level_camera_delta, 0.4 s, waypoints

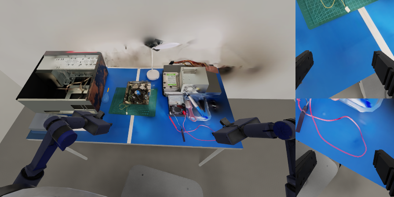R 297 641 250, -18 91 36, 90 0 43, 57. L -258 648 316, 26 86 43, 85 0 -52, 59. Base. Head 16 56. Camera 776, -5 82 57, 100 6 0

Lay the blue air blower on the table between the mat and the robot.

R472519540490519498499 L486522573520456518501 B500500500
